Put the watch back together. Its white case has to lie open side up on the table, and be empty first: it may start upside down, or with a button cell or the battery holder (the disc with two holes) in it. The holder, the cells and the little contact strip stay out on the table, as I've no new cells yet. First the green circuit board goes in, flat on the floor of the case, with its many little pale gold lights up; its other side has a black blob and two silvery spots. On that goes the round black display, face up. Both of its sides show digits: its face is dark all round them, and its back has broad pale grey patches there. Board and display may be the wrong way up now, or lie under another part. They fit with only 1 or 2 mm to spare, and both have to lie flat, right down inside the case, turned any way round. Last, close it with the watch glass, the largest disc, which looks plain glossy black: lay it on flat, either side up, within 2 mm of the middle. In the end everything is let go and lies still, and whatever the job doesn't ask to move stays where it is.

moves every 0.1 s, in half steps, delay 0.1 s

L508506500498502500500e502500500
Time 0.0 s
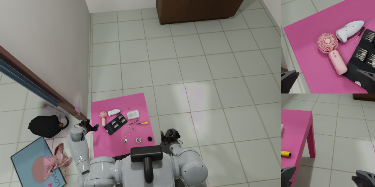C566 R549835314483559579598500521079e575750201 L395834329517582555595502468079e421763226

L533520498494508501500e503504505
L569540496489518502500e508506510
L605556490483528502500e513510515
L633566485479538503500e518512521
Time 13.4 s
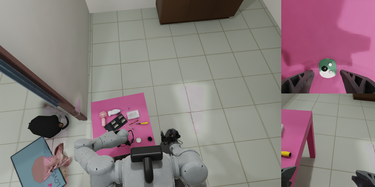C566 R549835314483559579598500521079e575750201 L458873297500600500424500565035e410751269

R500500500500500500488 L500504500500498500500
R500500500500500500488 L500506500500496500500
R500500500500500500481 L500510500500492500500
R500500500500500500487 L502512499500492500500
R500500500500500500493 L502512499500492500500
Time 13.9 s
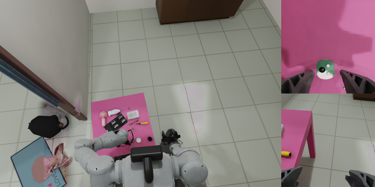C566 R549835314483559579598500521060e575750201 L458874297500600500422500563035e410751269

L502512499498492500500
R500500500500500500488 L502512499498494500500e508502510
R500500500500500500488 L502510499500494500500e508500510
R500500500500500500493 L500506500
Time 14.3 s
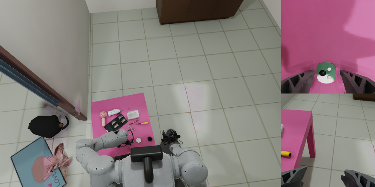C566 R549835314483559579598500521048e575750201 L458876297500600500419500559035e412752269

hold
hold
hold
L500502500500500500487
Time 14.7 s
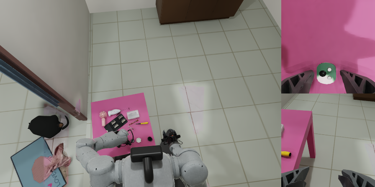C566 R549835314483559579598500521045e575750201 L458877297500600500419500558035e412752270

L500502500500500500487
L500498500500500500492
hold
hold
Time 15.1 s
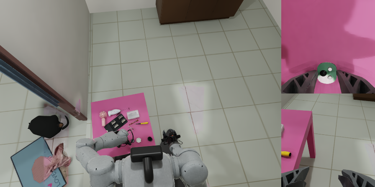C566 R549835314483559579598500521045e575750201 L458876297500600500419500558025e412752270

hold
L500488500
L500476500
L506464501
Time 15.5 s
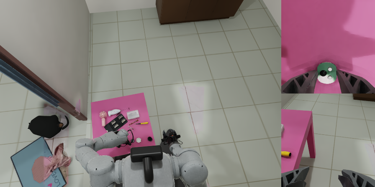C566 R549835314483559579598500521045e575750201 L458875297500600500419500558025e411751269

L511456505
L509472504
L505490503
hold
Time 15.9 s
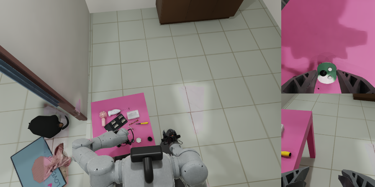C566 R549835314483559579598500521045e575750201 L459869297500600500419500558025e408749269

hold
L507498498499494496500e499500496
L525492491495480486500e493500488
L546482486491462475500e486498480
L562472490490448465500e482496473
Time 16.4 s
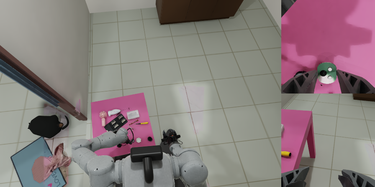C566 R549835314483559579598500521045e575750201 L464867296510599497412510546025e406748267

L566462501488442462500e479494468
L558456516490440463500e479494468
L547454526491444467500e480494471
L529462525493456476500e485494476
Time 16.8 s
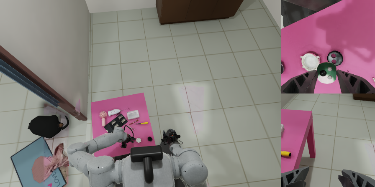C566 R549835314483559579598500521045e575750201 L475859298536593500407536505025e403747262

L516474520497472485500e491496486
L506490508499488494500e496498493
hold
hold
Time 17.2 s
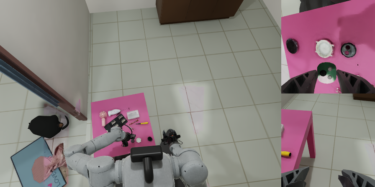C566 R549835314483559579598500521045e575750202 L477855301542591503409542493025e401747259

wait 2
R485502505501496502500e501506506
R441510515504482509500e499520522
R382518527510464517500e499540547
R336520533513446522500e499556574
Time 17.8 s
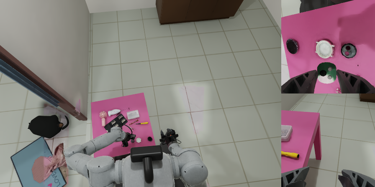C566 R537837316469555578594505534045e575754207 L477855301542591503409542493025e401747259

R308518522515432522500e498562596
R303514506518420521500e498562613
R317520481519412515500e496554627
R357526462519410507500e495542632
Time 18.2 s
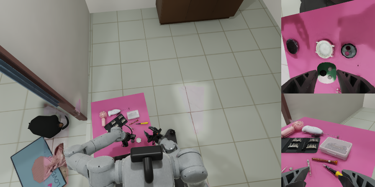C566 R502840316429541558567511574045e574763223 L477855301542591503409542493025e401747259

R403534448515410499500e496528631
R452540450512418493500e495516622
R493542461511432488500e497506606
R515538473509448488500e499498582
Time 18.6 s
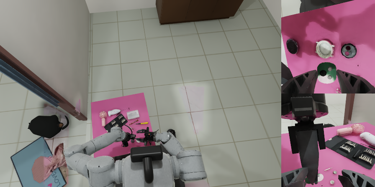C566 R484848303408539505506502600045e573769247 L477855301542591503409542493025e401747259

R517524488506468491500e498498551
R510510500503488497500e499498522
R504502501
hold
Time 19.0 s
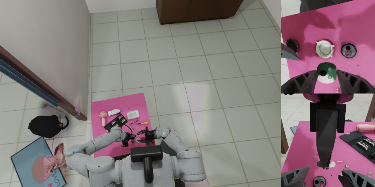C566 R486851301409542493493500600045e572769256 L477855301542591503409542493025e401747259

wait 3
R480512499e482504508
R439530496e445510522
R425530494e434510525
R451512497e461506515
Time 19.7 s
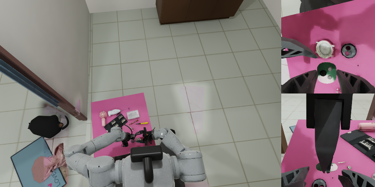C566 R480855301410542493493500600045e568770257 L477855301542591503409542493025e401747259

R487504503
hold
hold
hold
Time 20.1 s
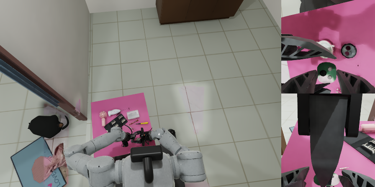C566 R476856301409542493493500600045e564770259 L477855301542591503409542493025e401747259

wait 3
R500502502
R497504505
R497504503
hold
hold
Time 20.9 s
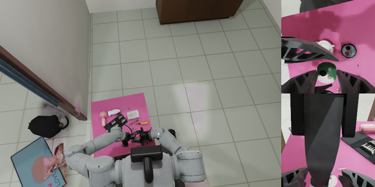C566 R476856301409542493493500600045e563770260 L477855301542591503409542493025e401747259

hold
hold
R500500500500500500480
R500500500500500500480
R500500500500500500488
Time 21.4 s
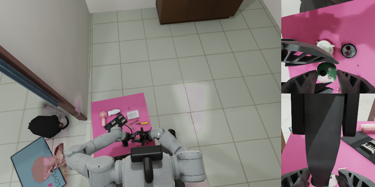C566 R476856301409542493493500600031e563770260 L477855301542591503409542493025e401747259

R500500500500500500494
R500500500500500500494
R500500500500500500494
R500500500500500500504 L500500500500500500513
L500500500500500500513
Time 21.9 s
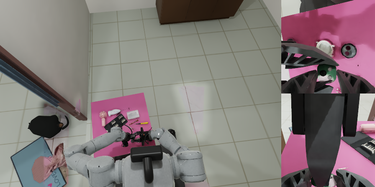C566 R476856301409542493493500600031e563770260 L477855301542591503409542493029e401747259

L500500500500500500508
hold
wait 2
L492482498
L486468499
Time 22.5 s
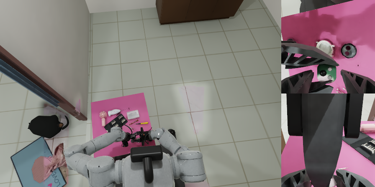C566 R476856301409542493493500600031e563770260 L478854300542591503410542493037e400746259

L481466502
R500500500516492500500 L485472503
R500500500529486501500 L487476503
R502500500528486503500 L487480501
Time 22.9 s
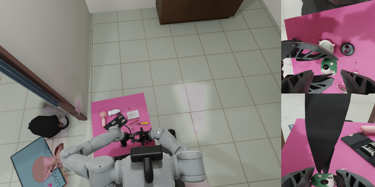C566 R476856301410542493489492599031e563770260 L475849300542591503410542493037e397743257

R504500501522488501500 L489484504
R504502501518492500500 L491488502
R502500500516492502500 L493488504
R502500499516492502500 L493488502
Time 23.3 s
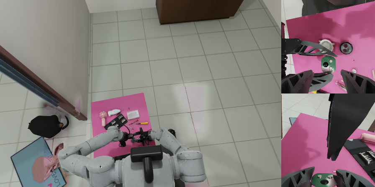C566 R475856301409542493481475595031e564770261 L474846300542591503410542493037e396741257

R504502501516492500500 L491488504
R504502499516492500500 L491490502
R502498500550478504500 L493494502
R502500500583462505500 L495496503
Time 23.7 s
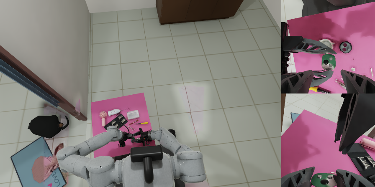C566 R476856302410542494473454585031e565769262 L473845300542591503410542493037e395740256

R501500496593454506500 L495498503
R500498498597452507500 L495498503
R503500497601450508500e518484543 L497500503
R506500493599450507500e514484544 L497500503
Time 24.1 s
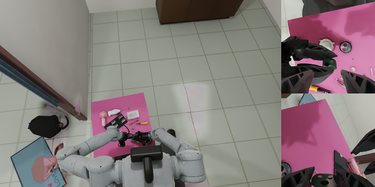C566 R475856302409541495459412524031e568768267 L473844300542591503410542493037e395739256

R508504494596450504500
R505502497596454504500
R504502499595454506500
R504502499595454506500
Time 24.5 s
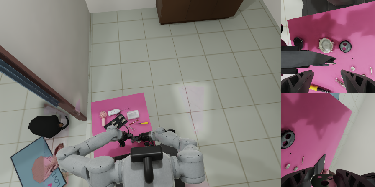C566 R475856301409542494465417456031e569766273 L473844300542591503410542493037e395739256

R504502501595456506500
R500500500593456506500
R500500500593456506500
R500498502595454506500
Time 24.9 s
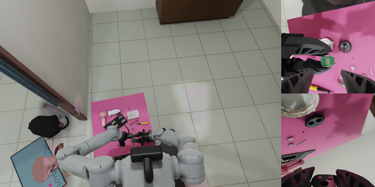C566 R476856301410542494496476403031e568764277 L473844300542591503410542493037e395739256

R500500500554474505500
R500498500514494501500
hold
hold
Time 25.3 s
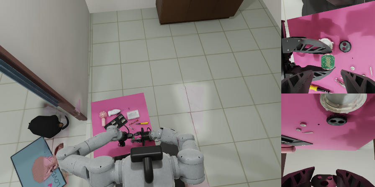C566 R476856301410542493507500400031e568763279 L473844300542591503410542493037e395739256

hold
hold
L508522502e513514507
L526564504e537542517
L535576500e545550519
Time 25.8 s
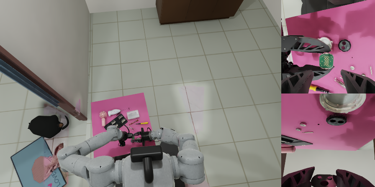C566 R476856301410542494507500400031e568763279 L474849302542591504410542494037e397742257

L520548493e527530508
L504516493
L499502496
L501502496
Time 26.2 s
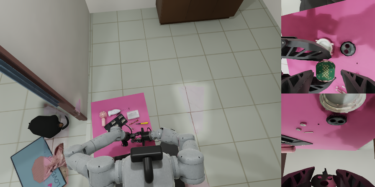C566 R476856301410542494507500400031e568763279 L477855301542591504409542493037e401746259

L503502497
L503500497
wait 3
L500500498500500500483
L500500498500500500483
L500500500500500500490
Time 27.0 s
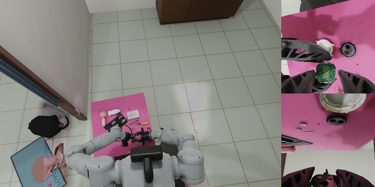C566 R476856301410542494507500400031e568763279 L477855301542591504410542493024e401746259

hold
hold
hold
R500500500500500500514 L500500500500500500506
R500500500500500500514
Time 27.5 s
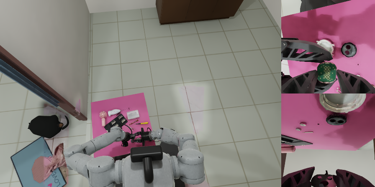C566 R476856301410542494507500400034e568763279 L477855301542591504410542493024e401746259

R500500500500500500510
hold
hold
hold
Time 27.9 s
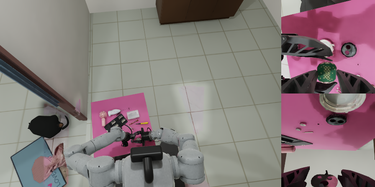C566 R476856301410542494507500400044e569763279 L477855301542591504410542493024e401746259

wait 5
R512498503e504498501
R543494508498500500500e528490503
R585484516e559480504
R624472523e587464504
R650454526498500500500e607450501
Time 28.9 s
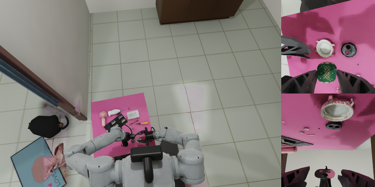C566 R491853303410542493507499400044e579758279 L477855301542591504410542493024e401746259

R661440522e615436493
R662424520e615424484
R651414513e606416480
R634412505504502501500e590414474
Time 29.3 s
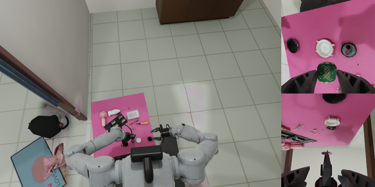C566 R523839306410543492508498400044e600745277 L477855301542591504410542493024e401746259

R609418499e572422472
R581436495e551438475
R546458499e528462484
R516480504e512484495
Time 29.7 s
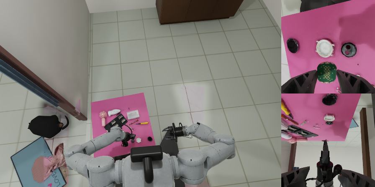C566 R539828305410543493507499400044e612734273 L477855301542591504410542493024e401746259

R501492502
R498496501
R498496501
R498496501
hold
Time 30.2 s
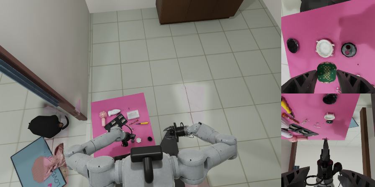C566 R540826305410542493507499400044e613732272 L477855301542591504410542493024e401747259

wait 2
L502508500499500504500e507506504
L508530500499500512500e524522512
L523552499497500522500e548540522
L532564495496500532500e572552527
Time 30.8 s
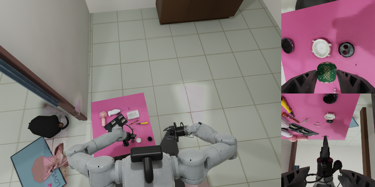C566 R540826305410542493507499400044e613732272 L478859301536593503407536493024e405749261

L541562491496500536500e586556529
L543550485496502536500e592550526
L541536485496502534500e589540521
L534522488497500528500e574530516
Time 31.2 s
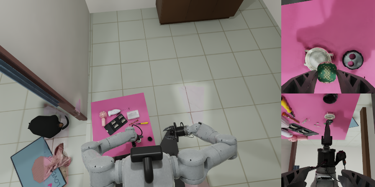C566 R540826305410542493507499400044e613732272 L485871300507600501401507493024e422760266

L523512491498500516500e547516509
L510504494499500506500e518506502
L499502498
hold
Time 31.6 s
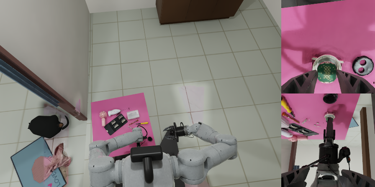C566 R540826305410542493507499400044e613732272 L488872299500600500400500493024e429763268

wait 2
L502504500
L502508500
L500508500
L498508500
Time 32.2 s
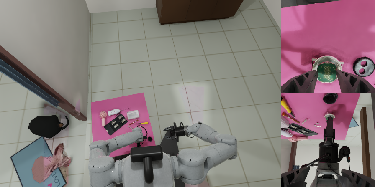C566 R540826305410542493507499400044e613732272 L488873299500600500400500492024e430763268

L500506498
hold
hold
hold
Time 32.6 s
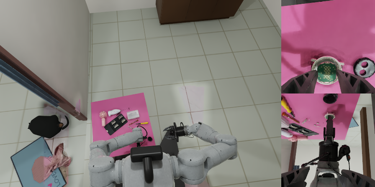C566 R540826305410542493507499400044e613732272 L488874299500600500400500492024e430763268

hold
L500500500500500500514
L500500500500500500509
hold
hold
